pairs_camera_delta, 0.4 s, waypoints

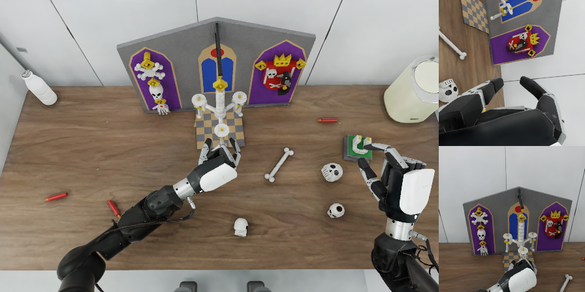R 321 17 649, -42 -61 68, 11 -77 -63, 23, tips -8 133 178, -5 177 172, -12 129 110, -34 125 105, -51 127 109. L 3 -11 812, -3 -77 64, 100 -2 2, 48, tips 56 121 171, 51 191 164, 41 131 105, 62 128 97, 78 128 96. Camera 849, 0 -41 -91

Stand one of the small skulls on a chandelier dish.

R: position x=+0 y=+0 z=+0 grip=+6 index index_x=+0 index_y=-1 index_z=+0 middle middle_x=+0 middle_y=+0 middle_z=+0 | L: position x=-8 y=+24 z=-40 rotation rx=-2.9 ry=+0.6 rz=-0.2 grip=+8 thumb thumb_x=+0 thumb_y=+1 thumb_z=+0 index index_x=+0 index_y=-1 index_z=+0
